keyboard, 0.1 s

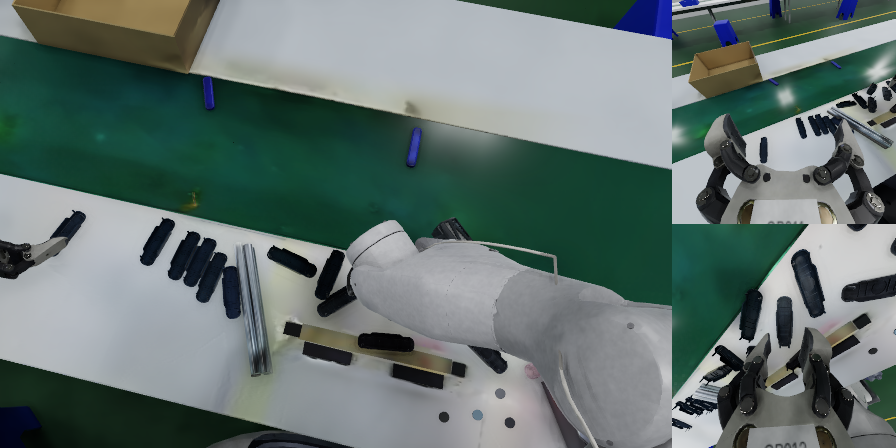R 118 921 255, 22 97 14, 53 0 -85, 40. L -397 726 321, 57 26 78, 81 1 -59, 126. Camera 975, 0 92 38, 100 0 0

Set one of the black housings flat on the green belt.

R> f11 x1
